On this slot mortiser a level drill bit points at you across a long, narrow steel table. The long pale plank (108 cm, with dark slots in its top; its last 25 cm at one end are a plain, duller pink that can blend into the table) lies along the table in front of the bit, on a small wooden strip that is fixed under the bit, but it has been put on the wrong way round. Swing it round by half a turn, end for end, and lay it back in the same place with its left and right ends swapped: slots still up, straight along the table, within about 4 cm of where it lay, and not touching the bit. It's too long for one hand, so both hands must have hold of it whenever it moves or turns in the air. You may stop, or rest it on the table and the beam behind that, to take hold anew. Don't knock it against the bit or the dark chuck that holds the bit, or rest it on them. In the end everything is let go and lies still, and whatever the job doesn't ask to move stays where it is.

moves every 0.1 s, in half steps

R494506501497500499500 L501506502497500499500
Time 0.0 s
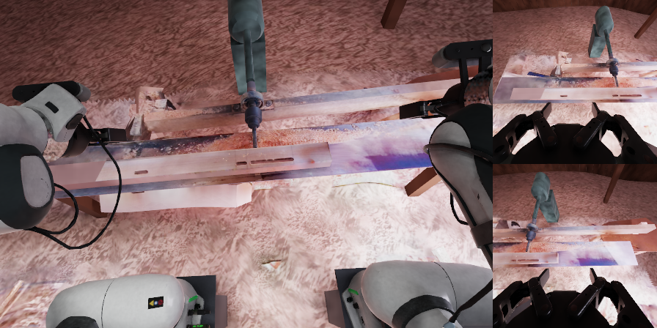C563 R586630339499587550600499503089e571590188 L406630332498586551600500503090e427591181

R486512504496500500500 L502514504496500500500
R467530509489500501500 L502532510488500499500
R447546514482498499500 L502546514482498499500
R429558518478496499500 L503560521478496499500
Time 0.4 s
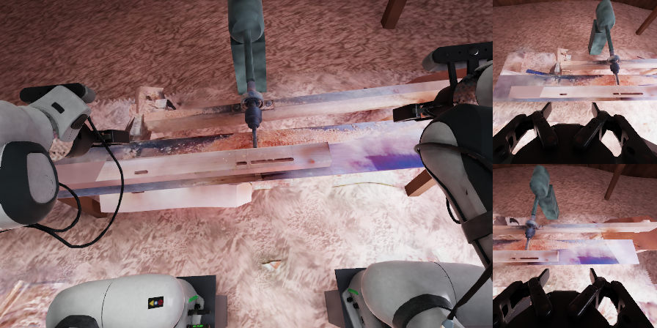C563 R583634339500589546600498504089e571587190 L406635333498588547600500503090e427588184

R418564523476496500500 L505566526475494498500
R414564524475496503500 L506564528476492500500
R413562527477494502500 L504560533476490500500
R413556531479492503500 L503554536478488499500
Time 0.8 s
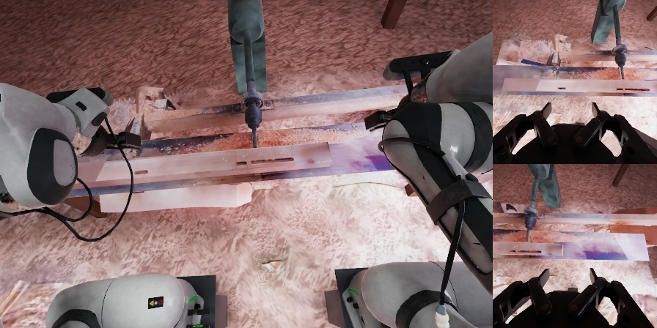C563 R574644341500593536600497507089e573581197 L407645334498593537600500506090e427581191

R411552532479490503500 L502552537478486499500
R429536528484492503500 L500536533484488499500
R429536528486490502500 L500536533487486500500
R426538530486488502500 L500538533486484498500
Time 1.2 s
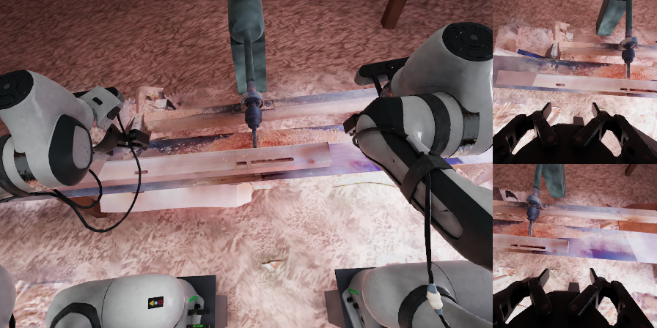C563 R564653344499597526599498514089e574573208 L407654337497596526599500512090e427573202

R415544531484486503500 L502544532484480499500
R426536526488488503500 L500534529488484499500
R425538528487486501500 L500536533488482499500
R423542529487482501500 L501540535488478497500
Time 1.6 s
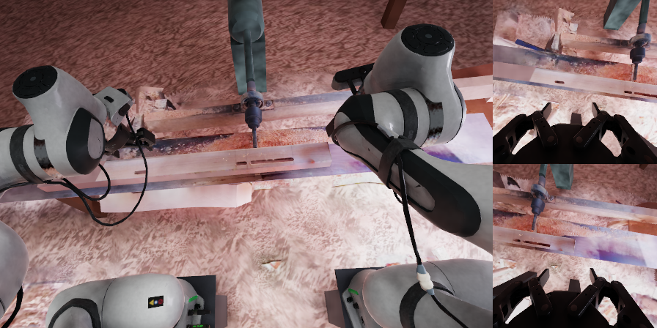C563 R555660346498598519598498522089e574568218 L408661340495598519598501520090e427569211

R414546529485478500500 L503546536487474495500
R426536526487482501500 L504536531489478496500
R423540529487478501500 L505540535489476496500
R421542530489472501500 L505542535490472493500
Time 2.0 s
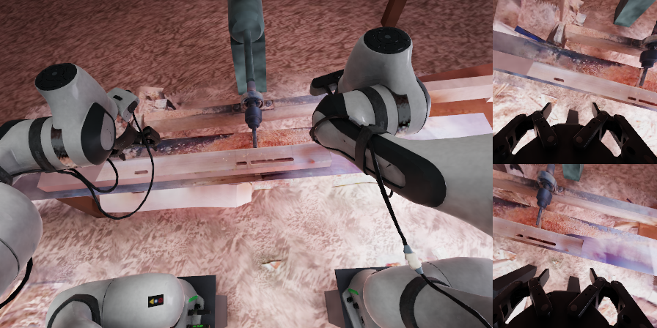C563 R546667349498599512595498532089e573565229 L408668342494599512595502531090e427565221

R414546529489468501500 L506546537490468493500
R408552530489464501500 L507552539490462492500
R406556530487460501500 L505556540490458492500
R419548529489464501500 L506548537492462493500
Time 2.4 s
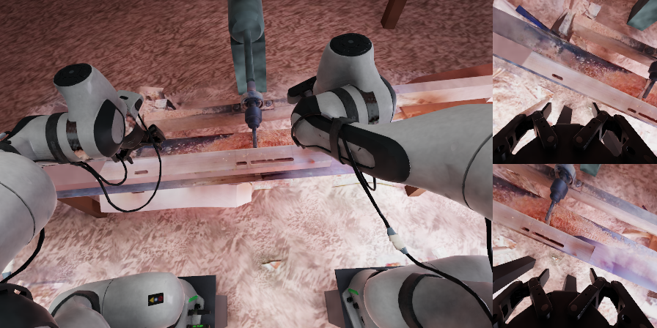C563 R535675351498600507588498548089e571563242 L409676345495600506588501547090e426563231

R419548531491460500500 L506550537493460494500
R419550531493456499500 L507550539495454494500
R437536525495466498500 L506536532495464494500
R439538526495462498500 L506538532497462493500
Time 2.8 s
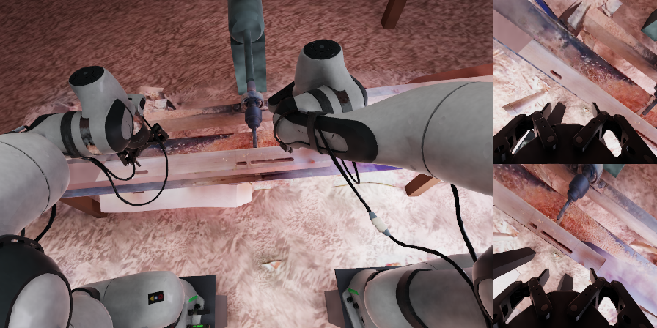C563 R525683354498600501577501564089e568563254 L409684348497600501578502563090e426562242

R442540527496456495500 L506540532497456493500
R441544530497448495500 L506544532497448495500
R438550529499444494500 L508550532497446495500
R440552528500444496500 L508550532499444494500
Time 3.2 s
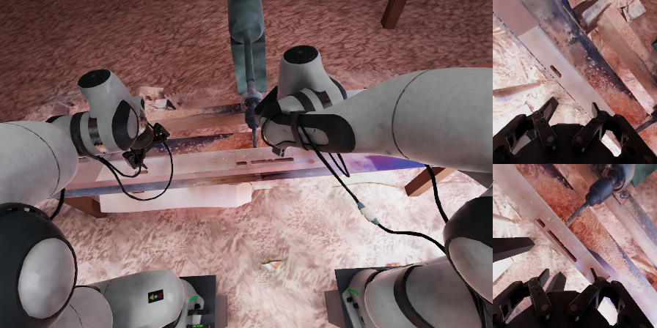C563 R517690356499600499560501580089e565564264 L410691350498600499560502580090e424562249

R446550525500442496500 L507550530499444494500
R452546525500442496500 L506548528500442496500
R458544524500442496500 L505544526500442496500
R462542522503442497500 L506542523500444496500
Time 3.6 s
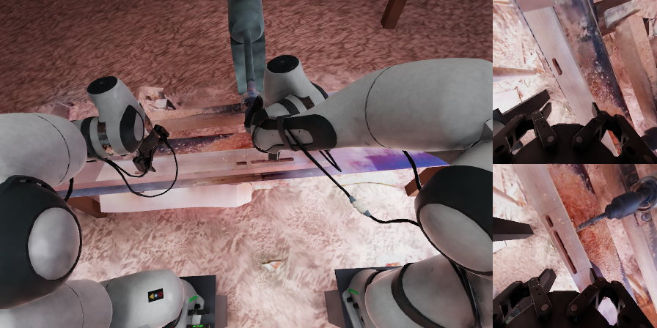C563 R510697357501600498535502594089e562567272 L410698352500600498535502594090e423563257

R465540520503444497500 L506540523502444495500
R474528516504460498500 L505528520503460497500
R480524514502462499500 L504524518503462497500
R483520515502462499500 L503522516501462497500
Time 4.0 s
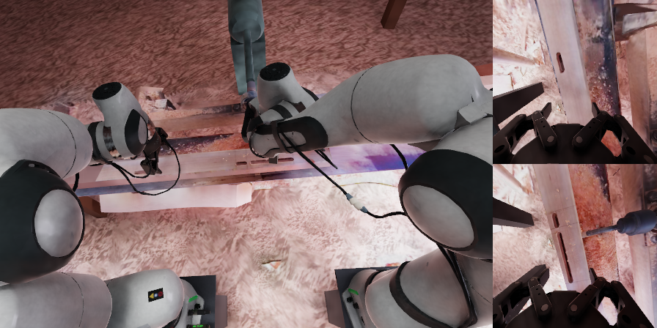C563 R507703359501600498514502599089e560569277 L410704353501600498514501599090e422564262

R486514513504470498500 L505516515501470497500
R486514513504474498500 L504518514501474497500
R488516512504476498500 L505516515501478497500
R489516510502476499500 L504518514503478497500
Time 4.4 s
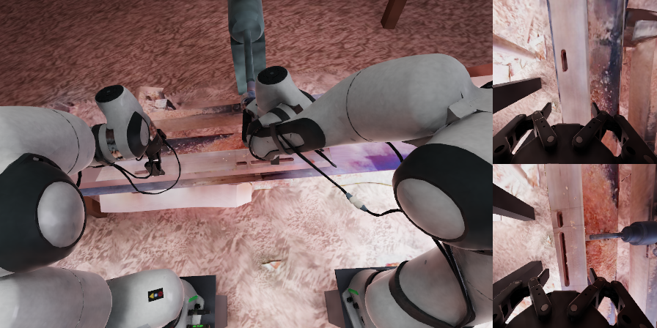C563 R507705359502600499502501600089e559570280 L410706354501600498502502600090e421565264

R490516511502482499500 L504518514503484497500
R490518511502488499500 L504518514504490498500
R492518510504494498500 L503520512502494499500
R492512510 L504514509
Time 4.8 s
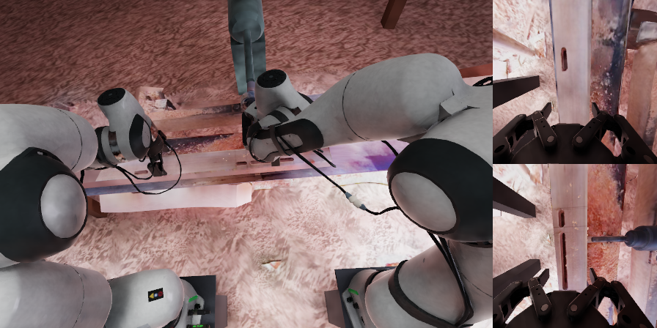C563 R506708359502600498497502600089e559571281 L410709354501600499498501600090e421565266

R493506510 L503508507
R493500510 L502504510
R493498510 L502500510
R493496510 L502498510
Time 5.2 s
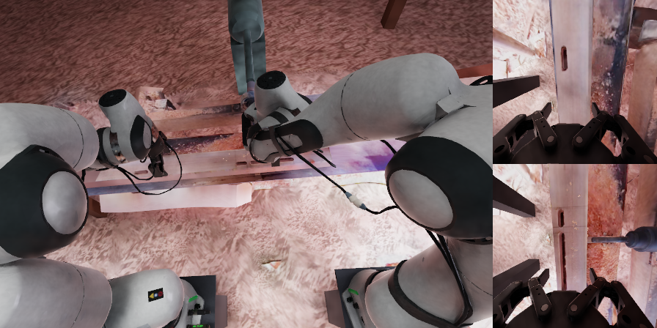C563 R506709360502600499496501600089e559571282 L411710354502600499498501600090e421566267

R494498507 L502498510
R494500505 L502498510
R495500504 L502498510
R495500504 L502498510
R495500504 L502498508
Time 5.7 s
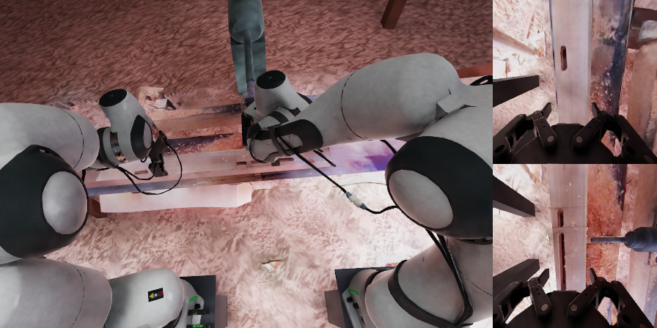C563 R506709360502600499496501600089e559571282 L411710355501600499497501600090e421566267

R495500504 L501500506
R495500504 L500500504
R495500503
R495500503
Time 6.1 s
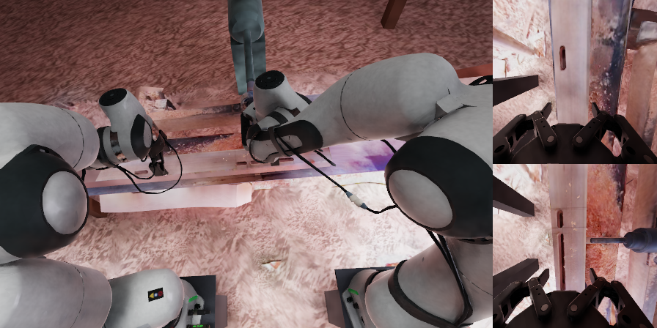C563 R505709360502600500495500600089e558571282 L411710355501600499496501600090e421566267

hold
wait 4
R500502500 L500504500
R500504500 L500506500
R500508500 L502508499
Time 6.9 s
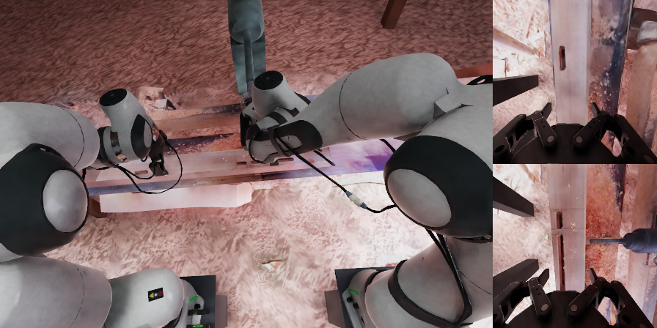C563 R505709360502600500496500600089e558571283 L411710356502600499496501600090e420566268

R500510500 L502510499
R500510500 L502510499
R500512500 L501510497
R501510502 L499510498
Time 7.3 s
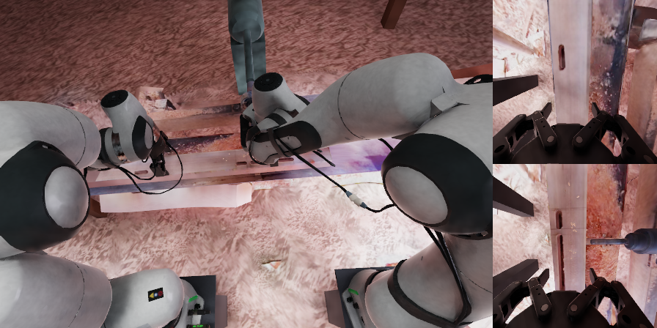C563 R505710360502600500496500600089e558572284 L411712356502600499496501600090e420566269

R501510502 L499510498
R501510502 L499510498
R503510501 L501510497
R503510501 L501510497
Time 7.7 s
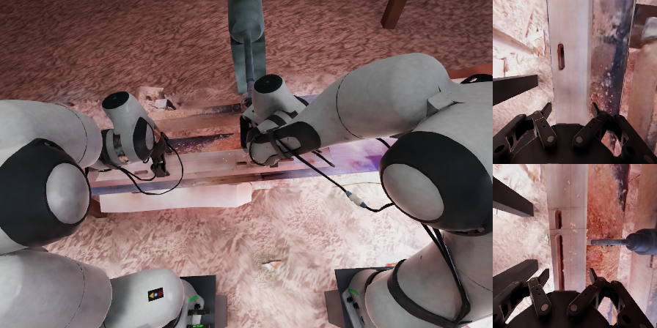C563 R505712360502600500496500600089e558572285 L411713356502600499496501600090e420567270

R503510501 L501510497
R503510501 L501510497
R503512503 L501510497
R503512503 L501510497
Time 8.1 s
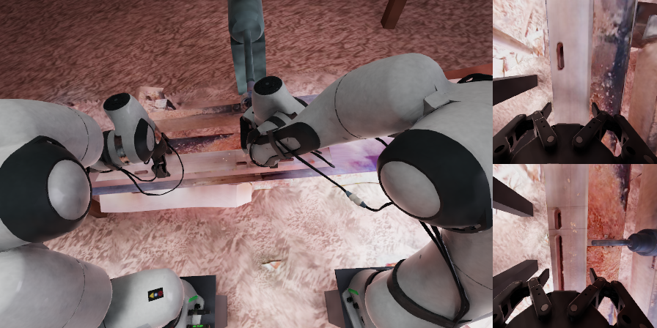C563 R504713360502600500496500600089e557573286 L411715356502600499496501600090e420567272

R505512502 L499510498
R505510502 L499510498
R505510502 L501512497
R506510504 L501512497
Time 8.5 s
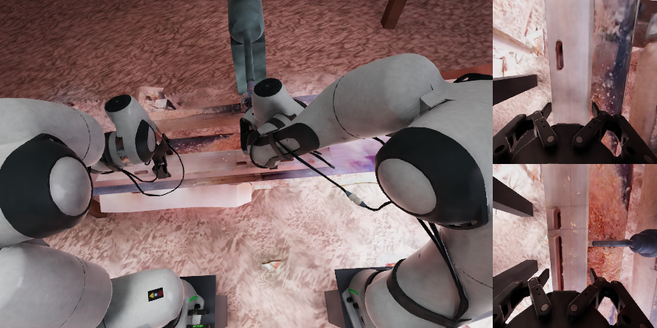C563 R504715360502600500496500600089e557573287 L411716356502600499496501600090e419568273

R506512504 L501512497
R506512504 L499512498
R506514504 L499512498
R506514504 L499514498
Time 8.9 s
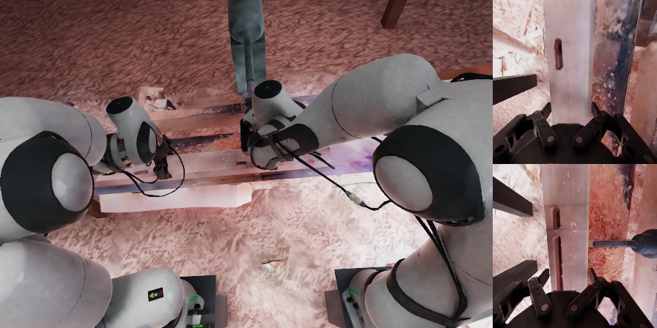C563 R504717360502600500496500600089e557574288 L411718356502600499496501600090e419568274

R506516504 L498514496
R506516504 L498516496
R506518504 L498516496
R506518504 L498516496
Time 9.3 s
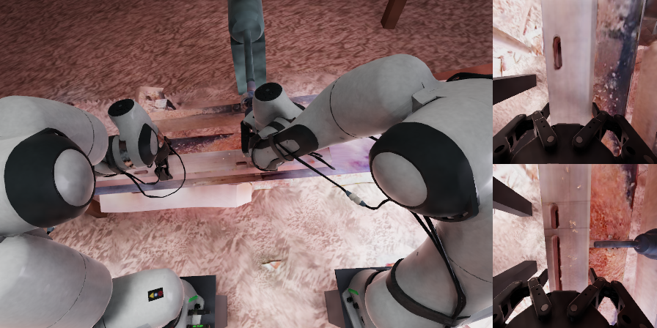C563 R504719360502600500496500600089e557575289 L411720356502600499496501600090e418569276

R506518504 L498516496
R506516504 L499516498
R505516502 L499516498
R505514502 L497514499
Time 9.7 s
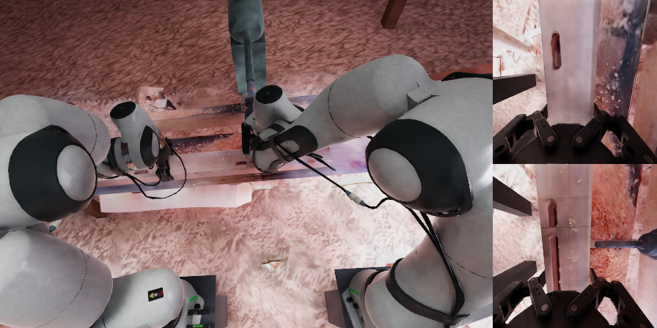C563 R505721360502600500496501600089e556576291 L412723356503600499496501600090e418570278

R505514502 L497514499
R505510502 L497508499
R504506505 L497504499
R504502505
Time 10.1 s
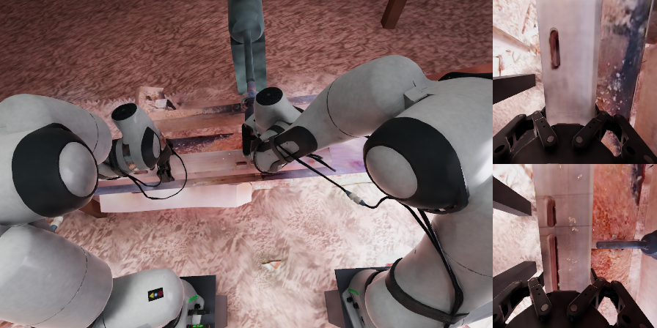C563 R505723360502600499496501600089e556577292 L412724356503600499495501600090e418571279

R503500503
R505500502 L497498497
R505500502 L497500497
R505500502 L497500497
R505500502 L497500497
R505500502 L497500497
R505500502 L497500497
R504500500 L497500497
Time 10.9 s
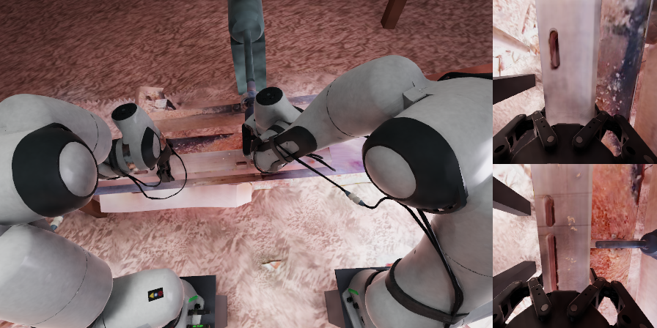C563 R505723360502600500496500600089e556577292 L412724356503600499496501600090e418571279

R503498501
hold
R502498499500500500465 L501498497500500500466
R502498499500500500465 L501498497500500500466
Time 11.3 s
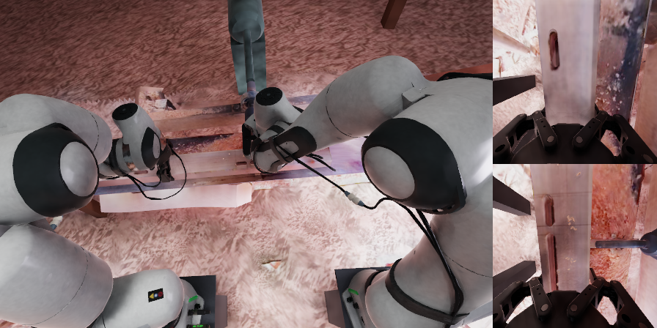C563 R505723360502600500496500600083e555577292 L411724356502600499496501600086e418571279

R502498499500500500467 L500498496500500500467
R502498499500500500476 L499494494500500500472
R502498499500500500476 L499494494500500500472
R502498499500500500476 L499494494500500500472
R500492496 L499488489
R501486493 L500482487
R501472484 L501466478
R502458475501500502490 L501450469
R502434475 L499422470501500502490
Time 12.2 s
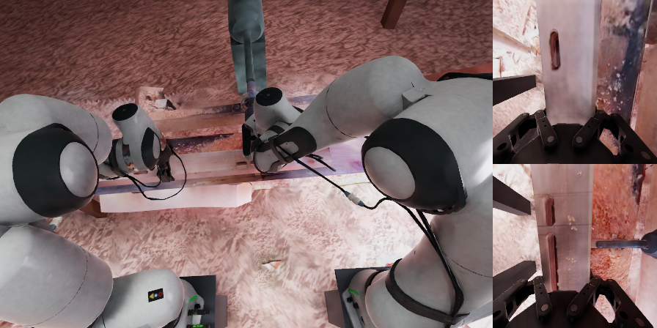C563 R505723360502600500496500600079e556576291 L411724355502600499496501600083e418570278

R501410478500500504490 L500394471
R501396482 L499376478502500504490
R500392487501500506490 L499366483
R501410488502500508490 L500380485
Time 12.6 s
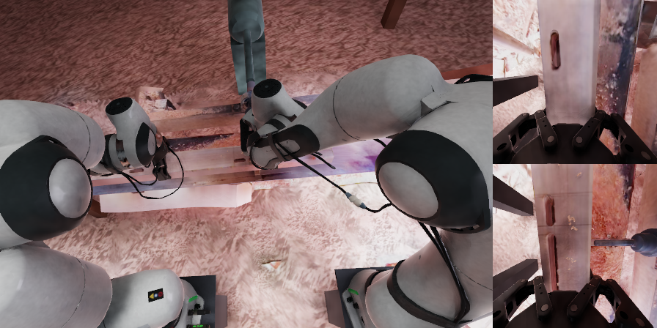C563 R505713359503600500495500600079e557573285 L411715354501600499496501600083e420567271

R503432488500500509490 L501400484
R504456485499500507490 L503426483
R505472487498500505490 L504444485
R503480488 L503454488
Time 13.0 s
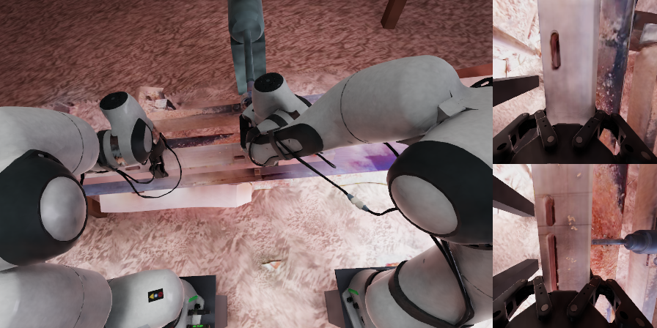C563 R505708359502600501495499600079e558570281 L411710353500600500495500600083e421565265

R504482489 L502454490
R503480492498500505490 L501454493
R503480492498502505490 L501454493
R503480492498502505490 L501454493
R503480492498502505490 L501454493
R503480492498502505490 L501454493
R503480492498502505490 L501454493
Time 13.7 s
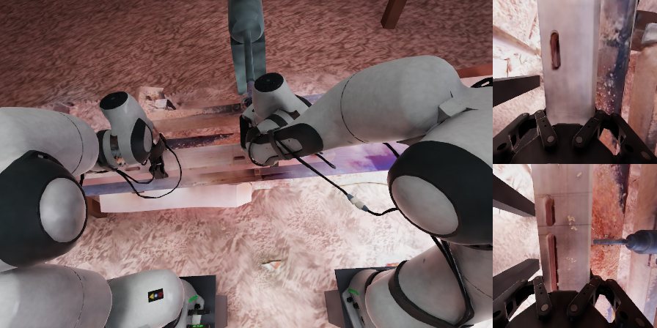C563 R505708358502600500495500600079e559570281 L411709352500600499495501600083e421565265

R502480495 L501456497
R504484498 L502462499
R504490500 L501474502
R504498500 L503486501
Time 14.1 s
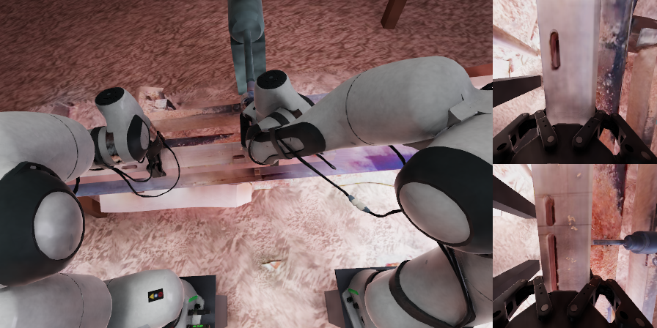C563 R504705357500600500495500600079e559569279 L411705351500600499495501600083e422564261

R504502500 L503492503
R504504500 L502494504
R505504502 L503494505
R503502503 L503492505
R504502505 L503492507
R504502505 L502492508
R504502505 L502492508
R504502505 L502492508
R504502505 L502492508
R504502505 L502492508
R506502499 L504492509503504501490
R507502492500506500490 L506492513503506501490
